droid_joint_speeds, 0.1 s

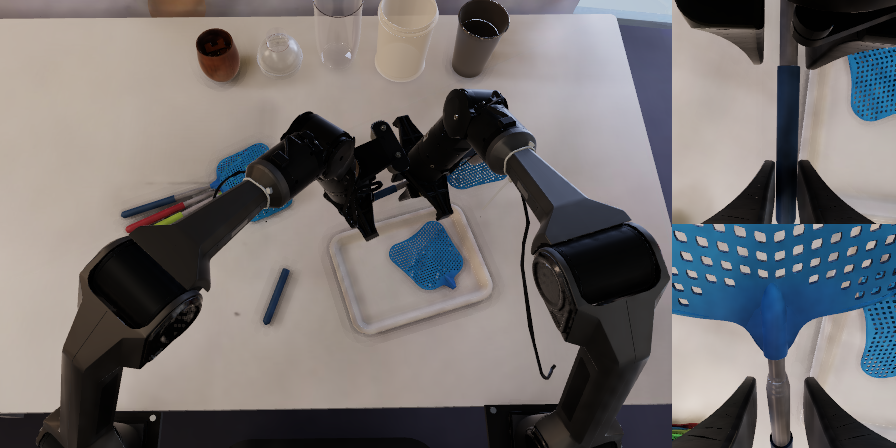R joints 19 116 -85 19 60 75, 379 -122 81, 2 28 -96, -93 -36 -12, 25. L joints -42 122 -102 -8 59 29, 348 -48 94, 11 -24 -96, -93 -38 -1, 13. Camera 2 -7 858, 38 -1 -93, -1 -100 0

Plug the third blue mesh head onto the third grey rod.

[0.00, -0.01, -0.06, -0.05, 0.08, 0.05, 0.74, 0.00, 0.03, -0.02, -0.02, 0.06, 0.01, 1.00]
